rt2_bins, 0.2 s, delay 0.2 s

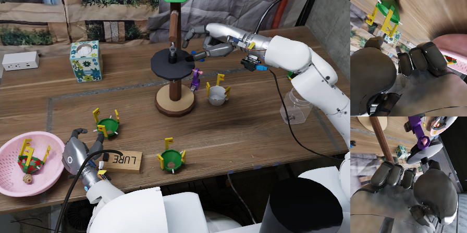R 494 11 394, 3 75 -66, -100 4 0, 43, tips -82 -126 234, -79 -181 235, -35 -137 137, -14 -139 133, 0 -145 126. L 465 328 122, 79 -30 -54, 36 93 0, 38, tips -83 135 216, -81 182 217, -43 145 119, -22 148 118, -5 154 112. Camera -173 166 968, 61 -11 -78, -17 -99 0

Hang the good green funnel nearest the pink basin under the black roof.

0 128 128 128 128 128 128 130 128 128 128 128 128 128 128 128 128 128 128 128 128 128 128 129 125 125 127 126 130 150 128 128 128 128 128 128 128 128 128 128 128 128 128 128 128
